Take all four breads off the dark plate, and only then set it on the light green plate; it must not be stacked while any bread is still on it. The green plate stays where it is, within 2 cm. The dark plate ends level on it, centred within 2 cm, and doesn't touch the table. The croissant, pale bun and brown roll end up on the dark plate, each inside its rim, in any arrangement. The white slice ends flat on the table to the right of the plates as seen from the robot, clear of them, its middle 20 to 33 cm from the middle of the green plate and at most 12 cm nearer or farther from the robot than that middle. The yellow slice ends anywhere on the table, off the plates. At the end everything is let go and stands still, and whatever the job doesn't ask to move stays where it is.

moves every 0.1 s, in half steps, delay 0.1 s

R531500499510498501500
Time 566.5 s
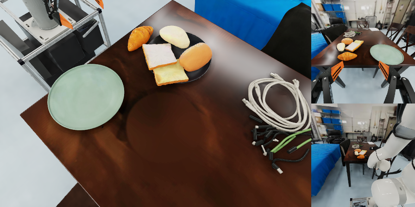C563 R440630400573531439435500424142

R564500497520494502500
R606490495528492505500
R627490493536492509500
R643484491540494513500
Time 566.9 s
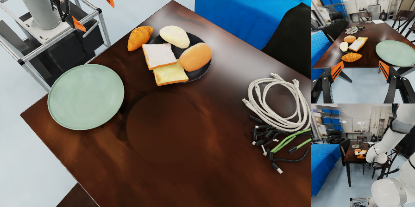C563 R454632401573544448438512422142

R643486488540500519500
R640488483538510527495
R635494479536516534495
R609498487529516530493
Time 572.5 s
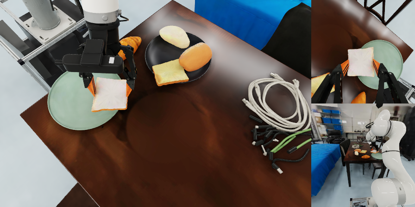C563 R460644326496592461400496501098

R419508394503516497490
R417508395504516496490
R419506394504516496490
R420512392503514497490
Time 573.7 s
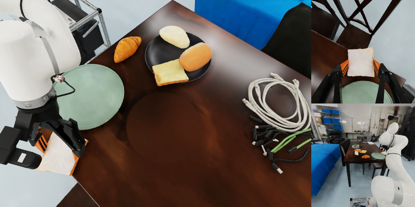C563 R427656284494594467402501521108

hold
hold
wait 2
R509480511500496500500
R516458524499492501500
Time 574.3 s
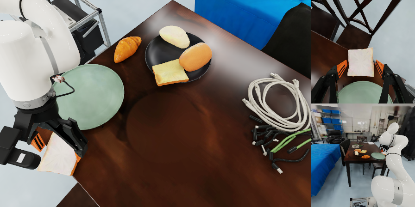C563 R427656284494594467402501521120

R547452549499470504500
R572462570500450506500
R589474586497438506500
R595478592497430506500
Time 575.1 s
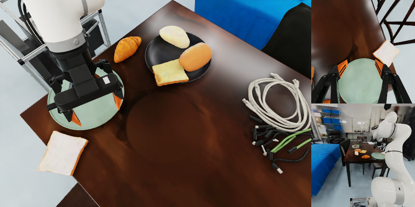C563 R459644312515593466417493444115

R598482592493430502495
R598482592493430502500
R599482593493430502500
R601482592493430499500
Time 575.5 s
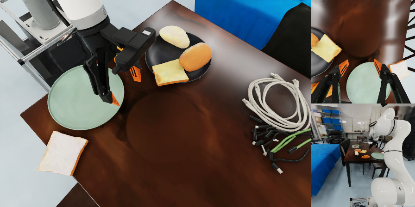C563 R480640331530592473457488410110

R601480592494430497495
R599480590493430499495
R600480589493430496494
R602482590494430495500
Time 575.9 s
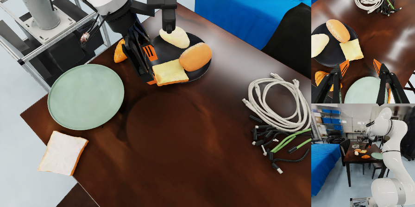C563 R500636350542590488509483402105

R597482586494432495500
R597482586496434496500
R578484565497448494500
R562486548497460494500
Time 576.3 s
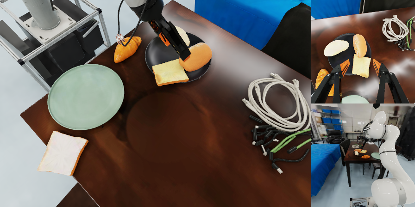C563 R519633368546589507554479418102

R532492524499480499500
R514496508
R503498500
hold
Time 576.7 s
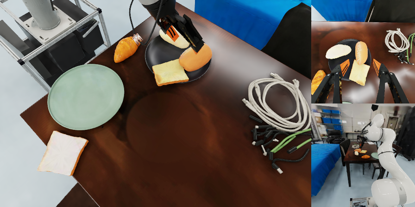C563 R525631373546588512563478426102

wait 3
R519530506
R534560510
R543584516
R546586513
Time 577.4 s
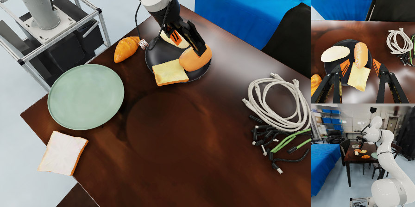C563 R530639374546588512563478426102

R534562510
R521538506
R511510500499502499477
R504504501499502499477
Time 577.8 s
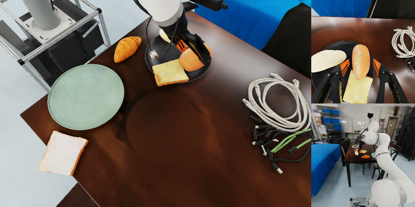C563 R536651375546588512563478426094

R501498501500500500460
R501494501500500500460
R494480497500500500460
R486470498500500500460
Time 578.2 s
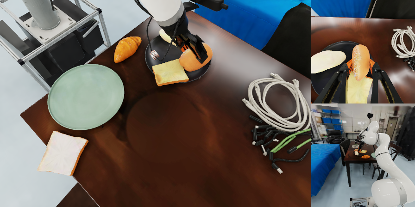C563 R535650376545588512563478426066

R465448481500508500460
R448436468500516500460
R452446463500520500490
R461468463501522501490
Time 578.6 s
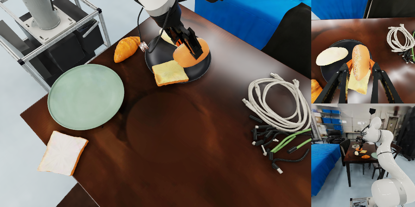C563 R528638371547588508556478420066

R477490478501512501490
R491496492
hold
hold
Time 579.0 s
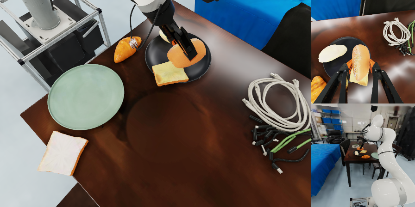C563 R525638369546589506552479417066

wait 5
R482496478501516501490
R466492457503532503490
R443488430504550501490
R425490413506564503490
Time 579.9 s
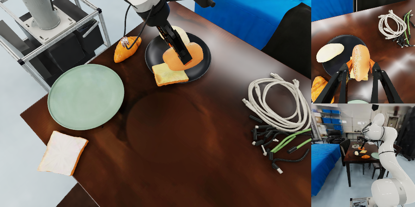C563 R520636362546589500537481409066

R415500406507568504490
R419510408507568501490
R431520422506556500490
R444524437504546501490
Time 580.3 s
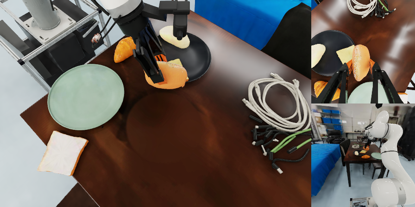C563 R504637342540590482489486402066

R449536438504544501490
R451546435506544500490
R469558446506532500490
R490560458503520500490
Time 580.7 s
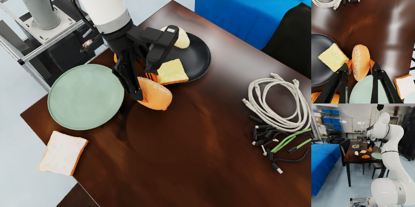C563 R494644329533591474458489410066

R502546474500510500490
R507530487
R508510494500500500526
R504504498500500500526
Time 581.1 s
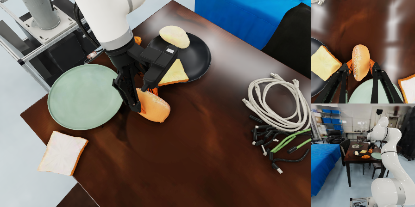C563 R494652324531591472452489413069

R503500500500500500522
R501500501500500500506
hold
hold
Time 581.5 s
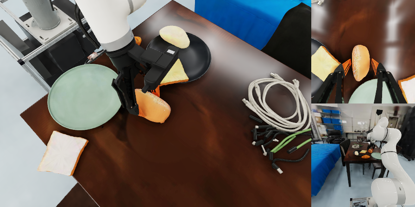C563 R494652324531591472452489413091

hold
R496478510500498500500
R492456520500496500500
R504432542502478504508
R519428562504464507508
R527436553503466506509
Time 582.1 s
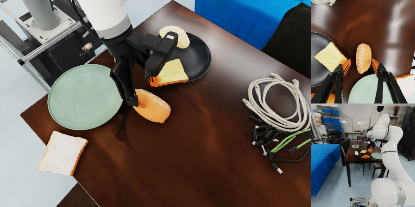C563 R493643331532592477463490408096

R525450540502472504506
R535472563503458508514
R547482585505440513512
R551510589505440513516
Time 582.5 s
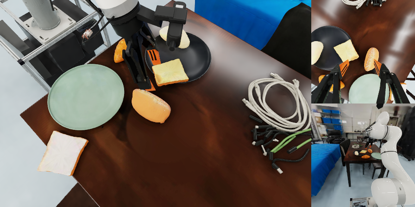C563 R499635344531594489493491401109

R549532579500444511511
R535538563500458508510
R524528545500472506505
R512512519500488503500
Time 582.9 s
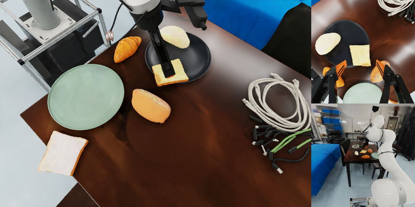C563 R507640359526597500529493404125

R504504507
hold
hold
R506522500
R510544498497498500500
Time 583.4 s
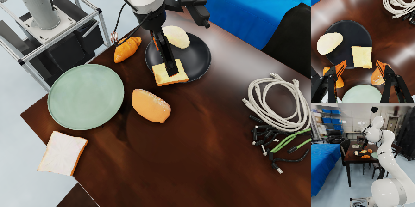C563 R509641360525597501532493405126

R513556501
R511554505
R509540503
R506530503
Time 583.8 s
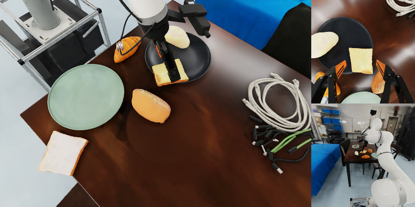C563 R511651360525597500532492406126

R504514501500500500479
R503506503500500500479
R503500503500500500460
R500498503500500500460
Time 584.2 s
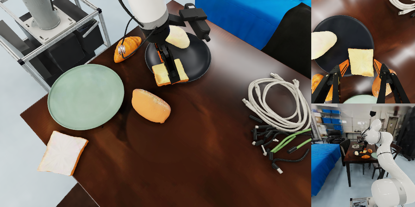C563 R511653360525597500532492406102

R501484501500500500460
R501470501500500500460
R505444515501504499460
R505424532501510499460
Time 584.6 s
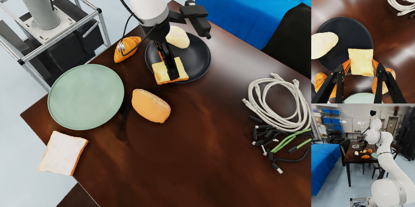C563 R511649361525597500531492405090

R510426562503520497490
R511444585506526497490
R507470575504522498490
R502484554503516500490
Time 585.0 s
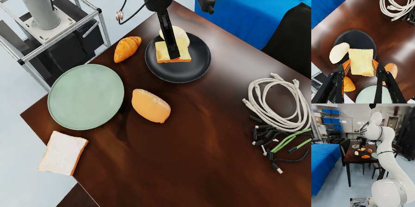C563 R513635374527596499514495401090

R498496528503506500490
R500498511
R499502501
hold
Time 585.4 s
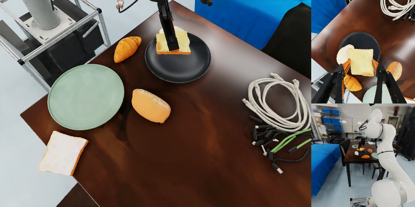C563 R513635378527596499512496401090

hold
hold
R504496531501510499490
R506492561501520499490
R510488606503530497490
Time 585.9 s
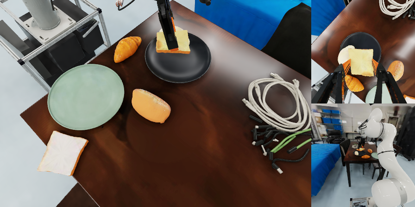C563 R514634384528596497503496400090

R511490631507538496490
R510504644507538496490
R507518641505540494490
R504528619506532497490
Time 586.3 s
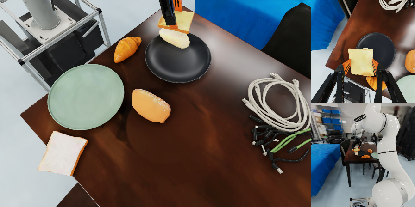C563 R517633410531595492472501404090

R502530595504522498490
R504548589503524497490
R504564597501526496490
R499580571501516499490
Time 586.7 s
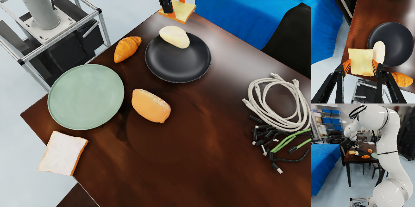C563 R519640427532594489456504410090

R498584540503506500490
R496566513
R495546509
R499520504499500501528
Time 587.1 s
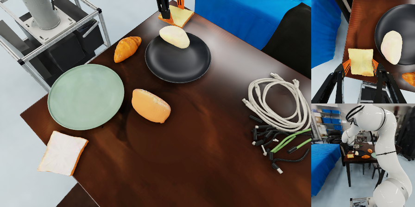C563 R519654434532594488451506413090

R497510503499500501528
R500502503500500500523
R500502503500500500506
hold
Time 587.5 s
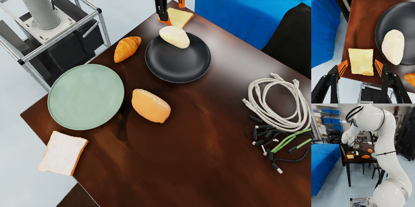C563 R519655434532594488451505413116

hold
R493474499
R484448496
R485424469503502497494
R485420442503504497494
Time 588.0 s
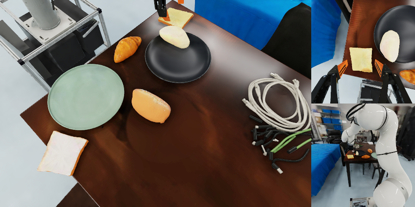C563 R517649434532594488451506413115

R489426427501506496489
R493438425501506496492
R490464406504506496484
R488482390505506494488
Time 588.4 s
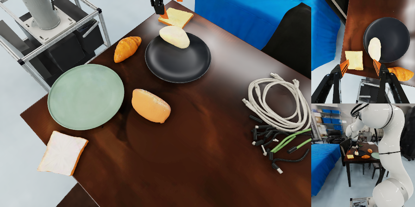C563 R514636420533594489449508415102

R486502407503506497488
R491510434501504499494
R498506468
R500502486
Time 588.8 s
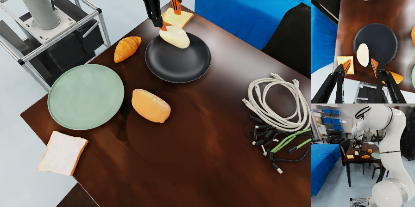C563 R512636404535593490446511416089

hold
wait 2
R510522495
R517546494
R518560495
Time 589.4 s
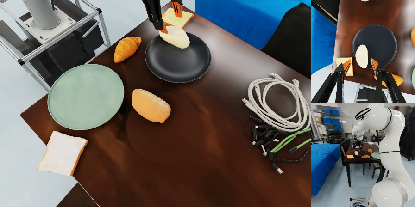C563 R513639402536593490446512417089

R520558497
R516542498
R511528500
R508510500501500499480
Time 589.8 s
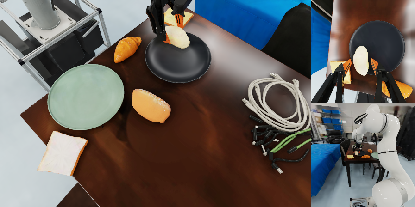C563 R516649401535593490446512417089

R504502501500498500480
R500496500499500499460
R500496500500500500460
R493482504500500500460
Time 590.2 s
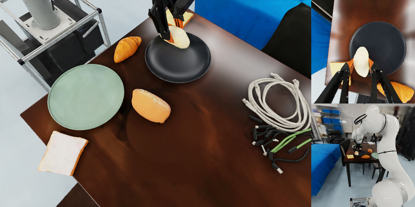C563 R517650401536593490446512416055

R489470503500500500460
R474446489500500500460
R461432477500500500460
R451434438497502500490
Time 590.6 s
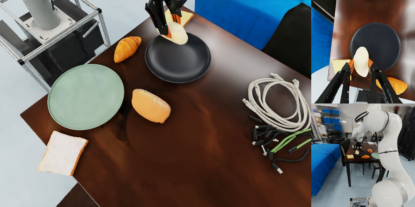C563 R512640399536593490447512416055

R445448410
R449464397497504500490
R456470398496504499490
R465480423
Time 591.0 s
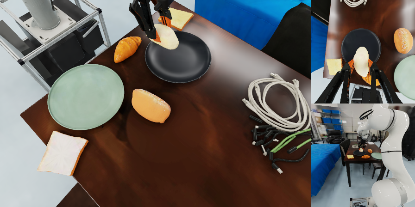C563 R503633383535593488446510417055

R474488446497502500490
R488494475
R497498492
hold
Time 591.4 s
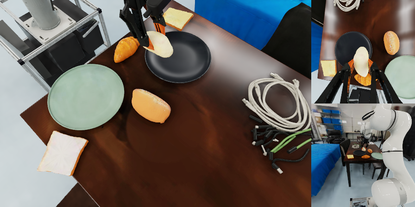C563 R499631374535593486445509417055

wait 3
R489498473
R477496448
R463492413497504500490
R456488395497506500490
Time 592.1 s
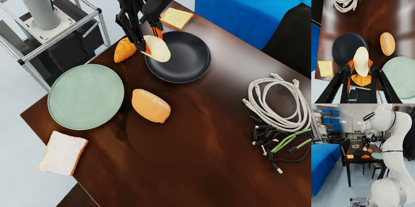C563 R496630366535593486445508417055

R453490384497504500490
R454490383496504499490
R452500381494504500490
R451506383496504502490
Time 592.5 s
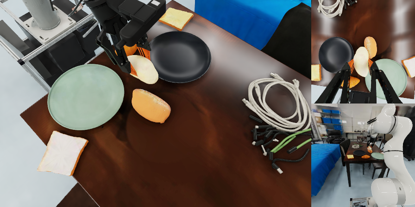C563 R486628343534592482443505418055

R451522386497504500490
R454530385496504499490
R455538387
R457542388497504500490
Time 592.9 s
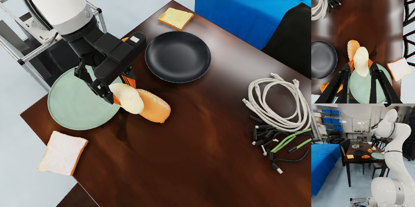C563 R476633319534592479441503419055

R460550391497506500490
R464556395497504500490
R482556423
R500554450
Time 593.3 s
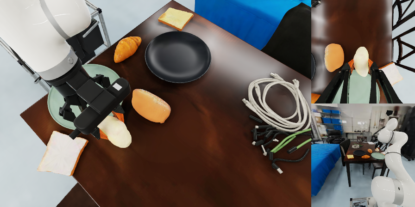C563 R468644298533591476439501421055

R509538476
R507526487
R505508494497500500527
R503502497497500500527
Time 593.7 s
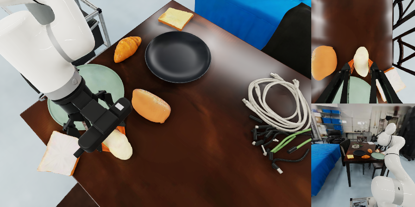C563 R469651293533591476439501421056

R502500504500500500522
R503500503500500500505
R503500503
R503500503
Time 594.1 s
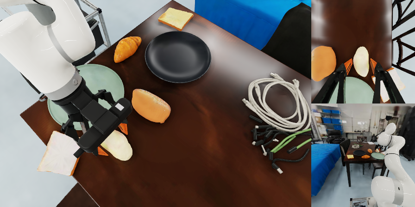C563 R469651293533591475439500421080

hold
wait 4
R492472509501500499500
R482446519
R490424554517502497492
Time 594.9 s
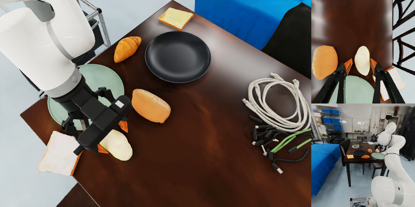C563 R468646295533591476439501421080

R504426589531502493492
R522434603538504489484
R532444612543506486488
R536468616546508483481
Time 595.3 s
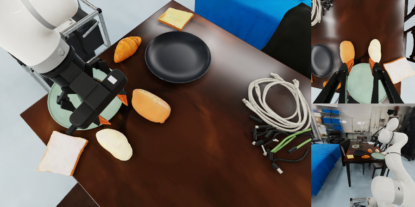C563 R471635315538592497438524425066

R539480619546510480487
R534506622547512479481
R532524624547512479487
R526540621546514477483
